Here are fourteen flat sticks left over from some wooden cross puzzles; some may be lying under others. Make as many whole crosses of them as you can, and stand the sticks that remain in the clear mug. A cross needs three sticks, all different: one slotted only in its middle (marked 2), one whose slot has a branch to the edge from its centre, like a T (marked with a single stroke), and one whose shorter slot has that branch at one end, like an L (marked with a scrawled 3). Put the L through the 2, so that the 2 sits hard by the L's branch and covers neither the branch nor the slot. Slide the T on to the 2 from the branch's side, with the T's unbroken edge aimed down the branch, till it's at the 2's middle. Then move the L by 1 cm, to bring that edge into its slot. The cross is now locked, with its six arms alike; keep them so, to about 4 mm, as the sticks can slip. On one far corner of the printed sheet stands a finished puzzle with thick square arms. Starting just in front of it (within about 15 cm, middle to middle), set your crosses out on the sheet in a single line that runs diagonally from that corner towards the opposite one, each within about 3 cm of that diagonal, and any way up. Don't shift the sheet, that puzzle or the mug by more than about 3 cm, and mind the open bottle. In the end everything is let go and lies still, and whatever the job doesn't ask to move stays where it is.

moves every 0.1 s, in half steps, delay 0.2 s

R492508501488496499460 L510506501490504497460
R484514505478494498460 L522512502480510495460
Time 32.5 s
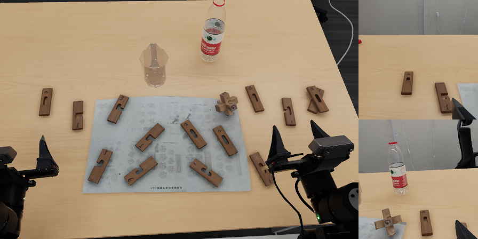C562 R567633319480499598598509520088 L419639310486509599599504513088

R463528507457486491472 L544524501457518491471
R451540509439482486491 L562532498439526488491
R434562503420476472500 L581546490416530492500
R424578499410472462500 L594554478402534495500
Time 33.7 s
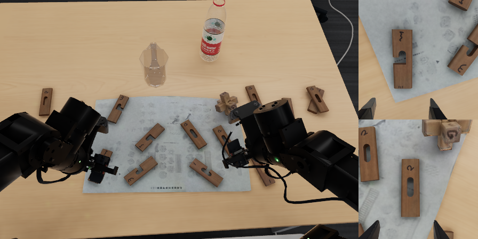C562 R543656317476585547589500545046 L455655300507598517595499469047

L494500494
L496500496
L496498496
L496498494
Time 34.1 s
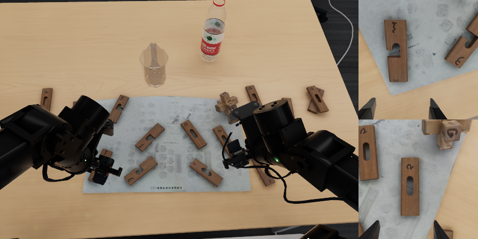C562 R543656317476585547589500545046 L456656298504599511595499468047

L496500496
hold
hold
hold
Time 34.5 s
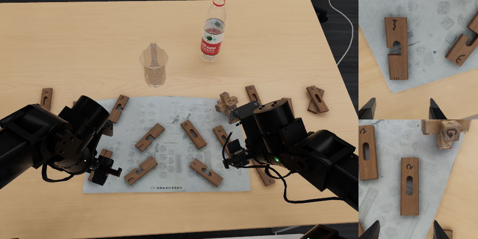C562 R543656317476585547589500545046 L455655298504599510595499468047

R496528506 L492528499
R493552510 L488552501
R493550510 L490548503
R491540511502498500500 L495540508
R491534511 L496536506
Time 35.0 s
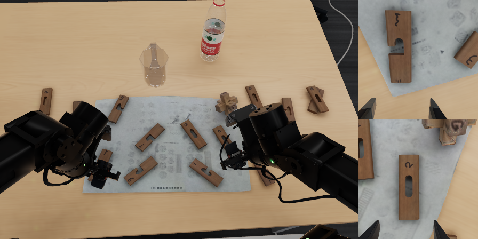C562 R543663317477586546589500545046 L453662297503600509595500470047

R493536508 L496536504
R493528508 L498528504
R494524506 L498522504
R496518504 L498518502
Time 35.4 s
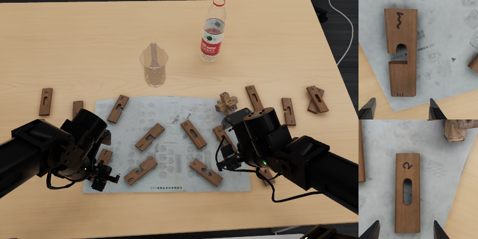C562 R542668319477586546589499545046 L452668297503600509595500469047

R498516502 L500516502
R498518500 L502516502
R500520500 L502518502
R500520500 L502518502
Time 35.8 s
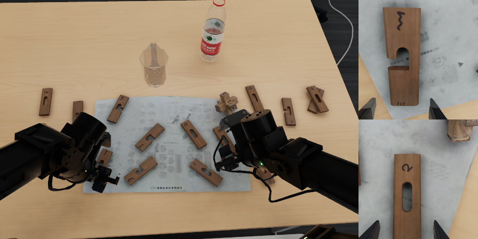C562 R541672320477585547589499545046 L452671298503599510595500469047

R498512498 L502512502
R498506498 L502504502
R498504498
R498504498
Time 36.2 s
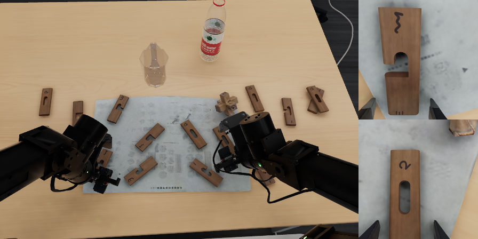C562 R541674320477585547589499545046 L452673298503599510595500469047

R498504498
R498504498
R498504498
hold
hold
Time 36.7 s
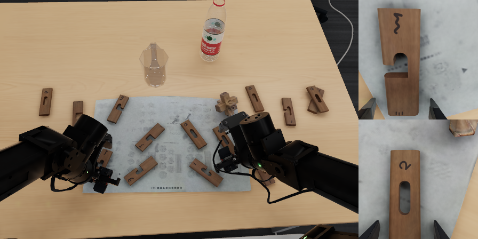C562 R541674320477585547589499545046 L452673298504599510595500469047

hold
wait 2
R500500498500498500460 L500502500500500500460
R500502500500498500460 L500502500500500500460
R500500500500500500468 L500502500500500500467
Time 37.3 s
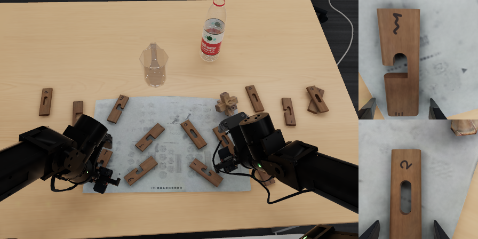C562 R541674320477585547589499546032 L452674298504599510595499469033

R502500500500500500472 L500502498500500500473
R502500500500500500472 L500502498500500500473
R502500500500500500472 L500502500500500500473
R500492500 L500492500
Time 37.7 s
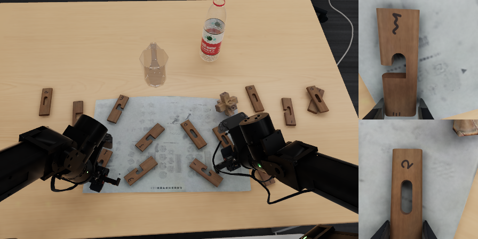C562 R541674320476585547589499546028 L452674298504599510595499469028

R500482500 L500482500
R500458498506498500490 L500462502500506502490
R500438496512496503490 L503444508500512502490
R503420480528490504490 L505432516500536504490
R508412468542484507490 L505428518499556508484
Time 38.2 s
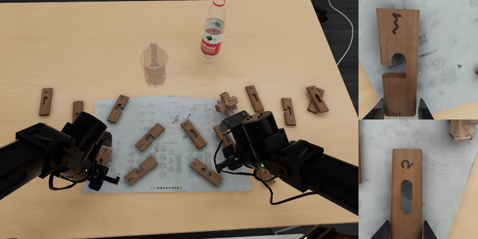C562 R541668319474583549588499547028 L452668299504599510594500466016

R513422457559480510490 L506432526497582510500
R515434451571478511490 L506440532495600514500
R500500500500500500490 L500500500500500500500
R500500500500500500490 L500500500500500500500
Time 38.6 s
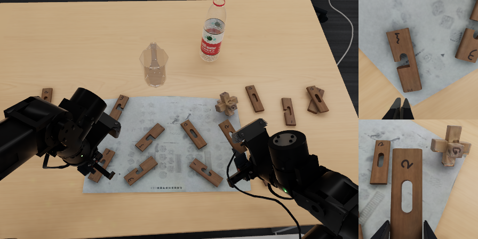C562 R542655312463564568583490555028 L453657304503600509576503435000

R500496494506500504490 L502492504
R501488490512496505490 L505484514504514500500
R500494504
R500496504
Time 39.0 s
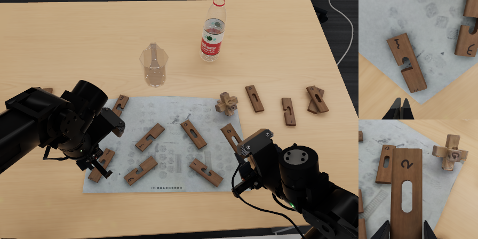C562 R543654310461560570582488556028 L454656306503600509571504429000

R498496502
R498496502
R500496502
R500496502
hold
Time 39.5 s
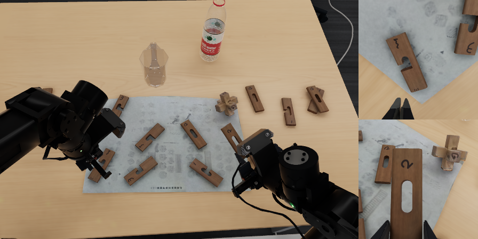C562 R543654311461560570582487556028 L454656305503600508570504429000

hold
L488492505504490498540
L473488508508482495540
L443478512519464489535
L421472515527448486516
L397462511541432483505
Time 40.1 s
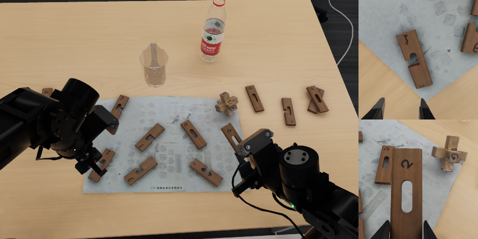C562 R543654311461560570582487556028 L449654306504599513575505435035

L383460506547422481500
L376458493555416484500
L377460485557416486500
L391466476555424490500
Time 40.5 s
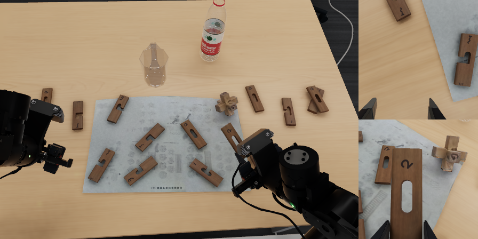C562 R543654311461560570582487556028 L425646306498590544598510484045

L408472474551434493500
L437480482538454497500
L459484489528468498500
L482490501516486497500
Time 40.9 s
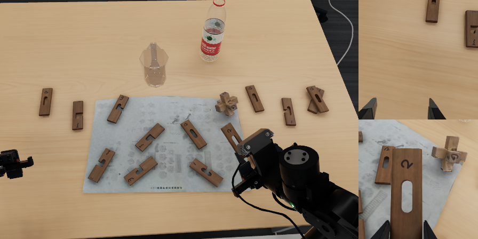C562 R543654311461559570582487556028 L407641299476573564595505531045

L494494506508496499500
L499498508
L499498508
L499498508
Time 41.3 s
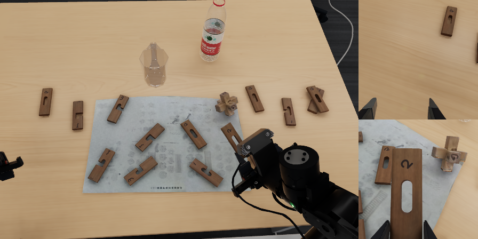C562 R543654311461559570582487556028 L405640299472569567593502536045

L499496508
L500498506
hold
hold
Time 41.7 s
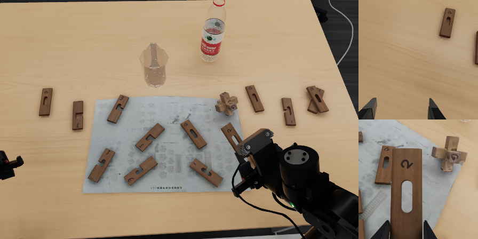C562 R543654311461559570582487556028 L405640299473569567593502536045

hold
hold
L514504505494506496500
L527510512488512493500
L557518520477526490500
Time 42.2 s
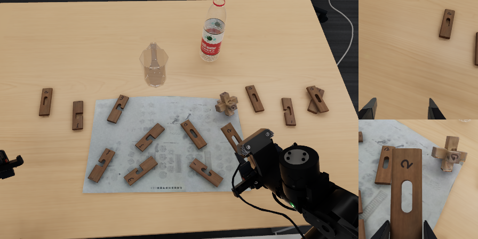C562 R543654311461559570582487556028 L405640300473569567594501535045

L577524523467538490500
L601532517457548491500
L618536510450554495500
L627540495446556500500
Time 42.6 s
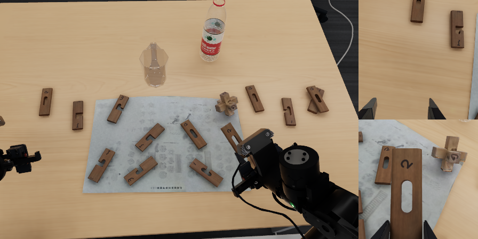C562 R543654311461559570582487556028 L420645305495583556599499511045

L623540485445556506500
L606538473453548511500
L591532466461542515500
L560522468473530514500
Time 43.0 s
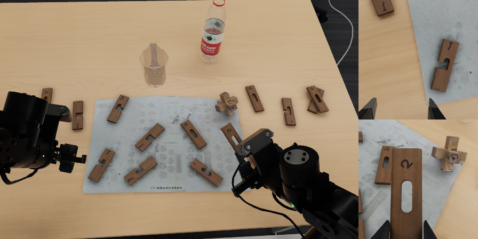C562 R543654311461559570582487556028 L444652304509597524596497473045

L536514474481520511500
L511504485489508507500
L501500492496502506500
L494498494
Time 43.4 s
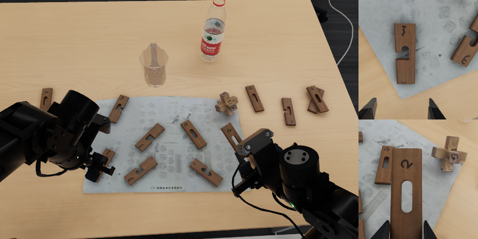C562 R543654311461559570582487556028 L453656301507599511591498459045

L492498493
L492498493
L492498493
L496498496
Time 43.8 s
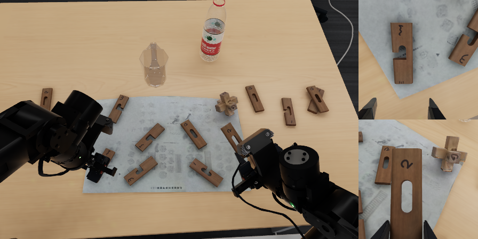C562 R543654311461559570582487556028 L454656300506599510591498459045

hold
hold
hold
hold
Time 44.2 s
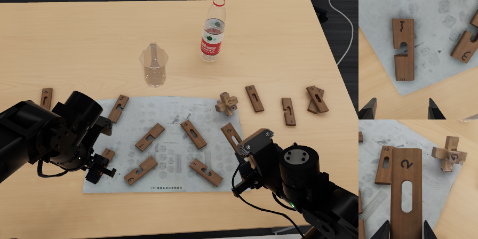C562 R543654311461559570582487556028 L453655300505599510591500459045

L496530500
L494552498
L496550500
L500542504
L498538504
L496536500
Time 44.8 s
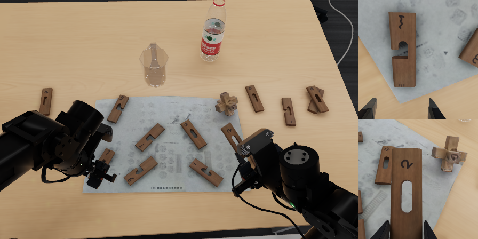C562 R543654311461559570582487556028 L452663299505599509591500459045

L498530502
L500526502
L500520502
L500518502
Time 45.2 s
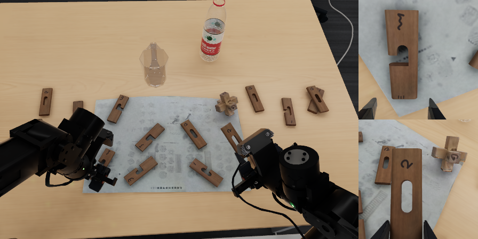C562 R543654311461559570582487556028 L452668299505599510591500459045

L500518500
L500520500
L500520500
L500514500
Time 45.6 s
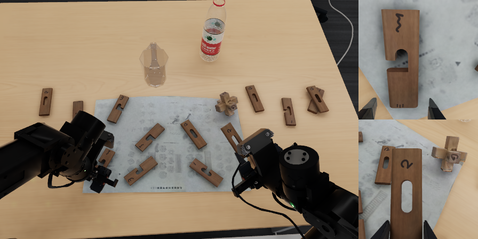C562 R543654311461559570582487556028 L452672299505599510591500459045

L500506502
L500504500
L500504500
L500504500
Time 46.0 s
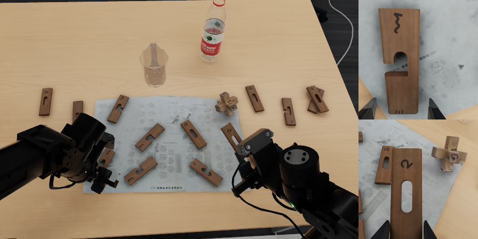C562 R543654311461559570582487556028 L452673299505599510591500459045

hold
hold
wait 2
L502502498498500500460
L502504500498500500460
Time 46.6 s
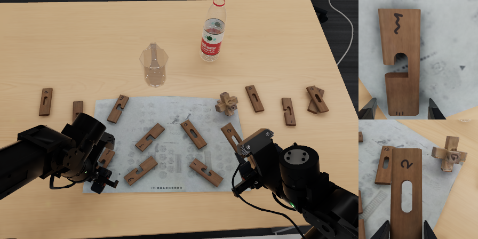C562 R543654311461559570582487556028 L451673299505599510591500459045

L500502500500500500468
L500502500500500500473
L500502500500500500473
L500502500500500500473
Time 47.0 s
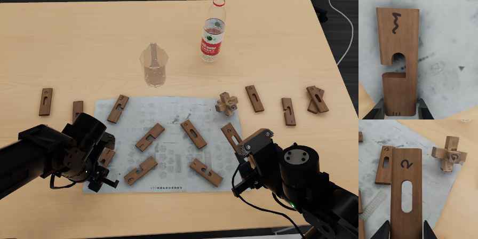C562 R543654311461559570582487556028 L452674299505599510591499459028

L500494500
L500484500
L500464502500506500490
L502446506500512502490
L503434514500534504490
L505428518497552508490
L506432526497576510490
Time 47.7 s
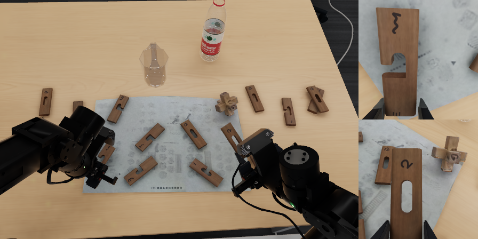C562 R543654311461559570582487556028 L452667300505599510589500454028

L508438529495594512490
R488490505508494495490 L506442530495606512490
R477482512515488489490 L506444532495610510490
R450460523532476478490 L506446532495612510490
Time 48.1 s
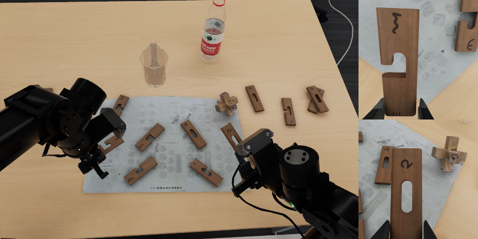C562 R542653311461559570581486557028 L454653308503600507551504414028

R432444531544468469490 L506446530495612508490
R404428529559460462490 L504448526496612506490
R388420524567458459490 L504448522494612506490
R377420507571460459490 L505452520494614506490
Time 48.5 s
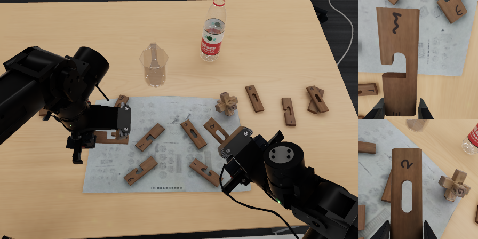C562 R532647314457552573567464565028 L455645316502600504494505400028

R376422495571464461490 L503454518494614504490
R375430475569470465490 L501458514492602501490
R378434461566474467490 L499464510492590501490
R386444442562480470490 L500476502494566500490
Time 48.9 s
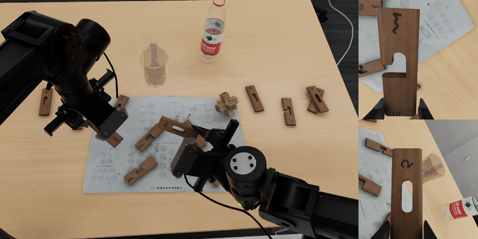C562 R508635314446533578534424556028 L456636323501600501432502426028

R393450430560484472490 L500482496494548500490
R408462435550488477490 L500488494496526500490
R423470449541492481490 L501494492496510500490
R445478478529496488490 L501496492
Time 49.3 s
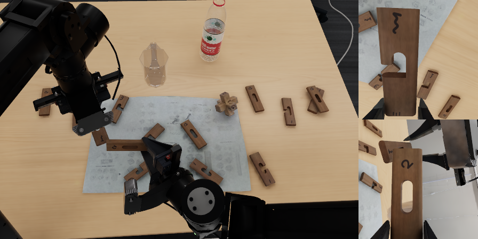C562 R483626301437514577507403523028 L456632325500600499409500459028

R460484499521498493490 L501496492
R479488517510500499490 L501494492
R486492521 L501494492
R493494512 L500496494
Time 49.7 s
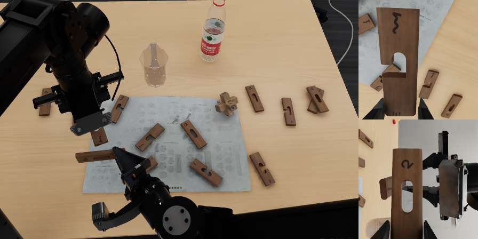C562 R475623299436507577501401510028 L456632325500600498409500459028

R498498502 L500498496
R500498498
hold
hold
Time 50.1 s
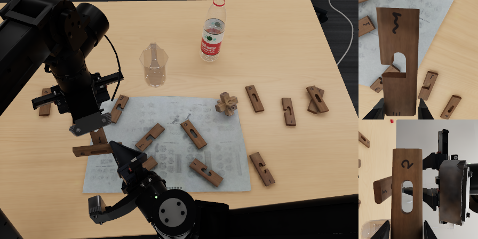C562 R473623301436507577501400509028 L456632324500600497409499459028

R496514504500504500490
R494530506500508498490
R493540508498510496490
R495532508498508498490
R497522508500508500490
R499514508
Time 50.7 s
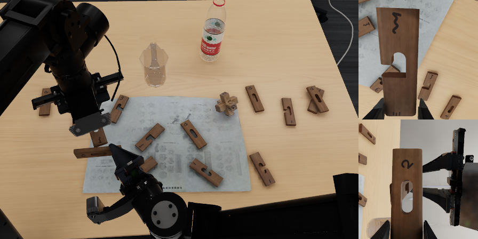C562 R472629302439508579498400509028 L456632324500600497409499459028

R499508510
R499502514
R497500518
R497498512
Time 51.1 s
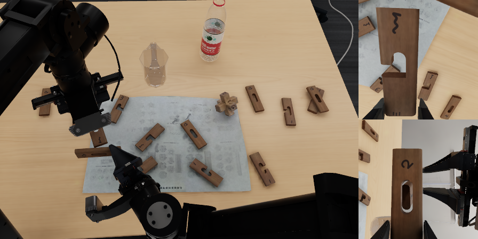C562 R472632303442508581498400509028 L456631324501600497409499459028

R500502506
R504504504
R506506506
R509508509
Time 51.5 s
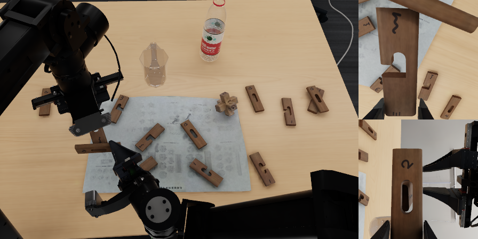C562 R471631305442508581499400509028 L456631324501600497409499459028

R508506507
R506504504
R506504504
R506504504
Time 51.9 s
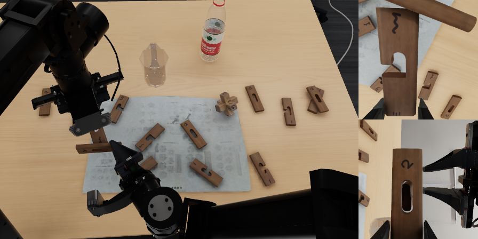C562 R471632305441508580499400509028 L456631324501600498409500459028

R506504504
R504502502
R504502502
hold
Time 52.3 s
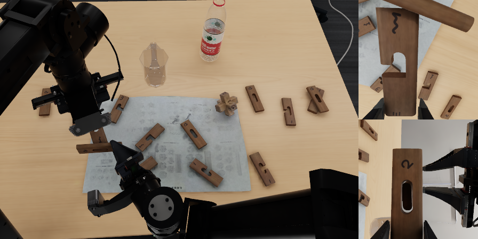C562 R472632305441508580499400509028 L456631324501600497409500459028

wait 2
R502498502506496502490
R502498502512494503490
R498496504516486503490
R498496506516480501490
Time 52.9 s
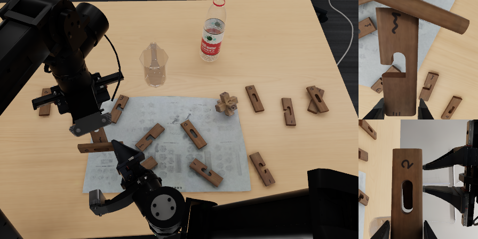C562 R472632306440506580500400507028 L456631324501600497409500459028

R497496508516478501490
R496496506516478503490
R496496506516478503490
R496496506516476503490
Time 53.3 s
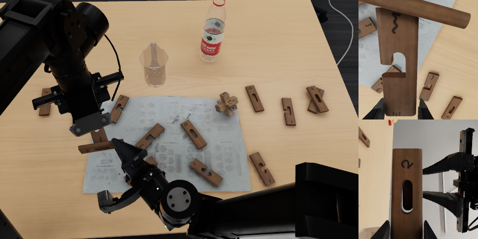C562 R472632307430497572501400497028 L456631324502600497409500459028

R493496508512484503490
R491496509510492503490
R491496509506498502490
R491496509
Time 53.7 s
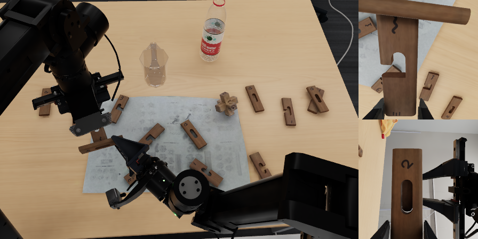C562 R471632309424492564503401490028 L456631324501600497409500459028

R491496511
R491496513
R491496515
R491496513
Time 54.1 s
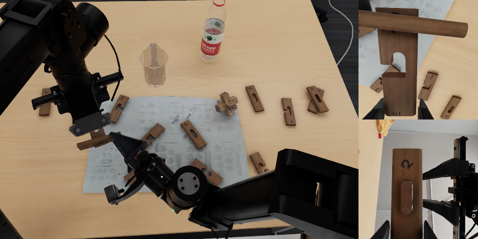C562 R470632311424490564504401489028 L456631324501600497409500459028

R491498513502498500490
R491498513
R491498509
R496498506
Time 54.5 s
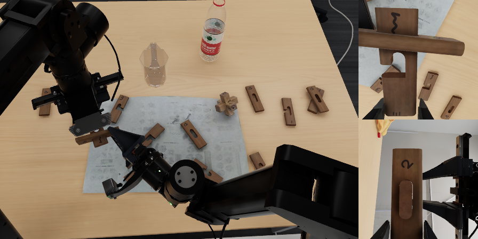C562 R469632314424489564504401488029 L456631324500600497409499459028

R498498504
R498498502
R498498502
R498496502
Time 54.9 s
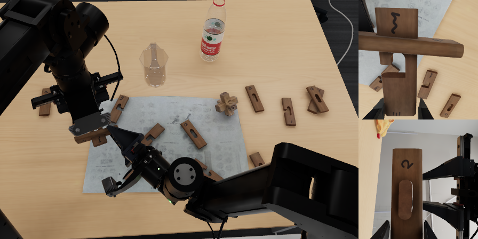C562 R468632314423489563504401488029 L455631325500600498409499459028

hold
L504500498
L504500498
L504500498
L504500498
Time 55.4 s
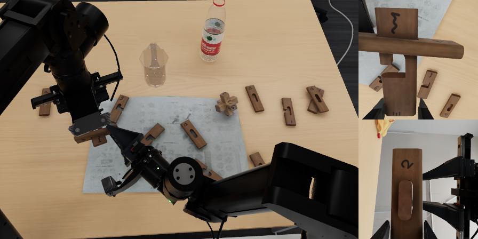C562 R468632315423490563504401488029 L455631325500600498409499459028

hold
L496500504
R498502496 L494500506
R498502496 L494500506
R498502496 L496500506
